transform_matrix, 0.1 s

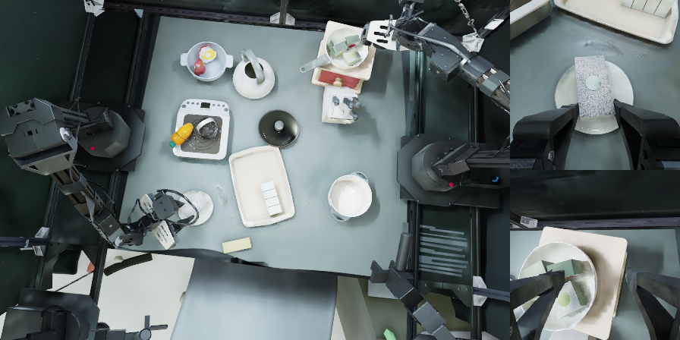R 303 -245 175, 51 23 -83, 7 -97 -23, 62. L -190 215 22, 39 -60 -69, -77 -63 11, 37. Camera -262 24 1056, 20 1 -98, 10 -99 1
right matrix: 0.857 0.072 0.511 0.303 -0.055 -0.972 0.230 -0.245 0.513 -0.225 -0.829 0.175; gripper: 0.062
left matrix: 0.499 -0.773 0.392 -0.190 -0.495 -0.626 -0.603 0.215 0.711 0.107 -0.695 0.022; gripper: 0.037

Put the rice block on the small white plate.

right matrix: 0.856 0.073 0.512 0.303 -0.055 -0.971 0.231 -0.245 0.514 -0.226 -0.828 0.175
left matrix: 0.498 -0.774 0.392 -0.190 -0.497 -0.624 -0.603 0.215 0.711 0.106 -0.695 0.022; gripper: 0.028
